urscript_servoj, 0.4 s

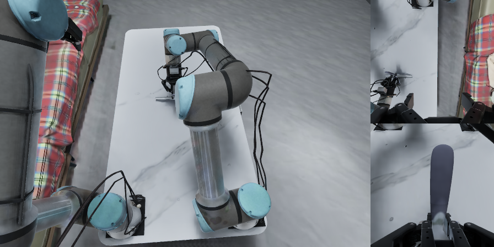R joints 99 -51 68 -77 -85 9, 563 1 101, -50 1 -86, 0 100 0, 26. L joints 75 -109 74 -71 -86 -14, 378 306 568, 29 0 -96, 0 100 0, 88. Camera -138 -11 961, 52 -3 -85, -7 -100 -1
servoj([1.7360, -0.8899, 1.1842, -1.3449, -1.4877, 0.1488]) # right
rq_move(181) # right
servoj([1.3150, -1.9037, 1.2834, -1.2369, -1.4966, -0.2485]) # left
rq_move(0) # left

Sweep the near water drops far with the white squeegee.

servoj([1.7282, -0.8074, 1.0359, -1.2701, -1.4943, 0.1434]) # right
rq_move(254) # right
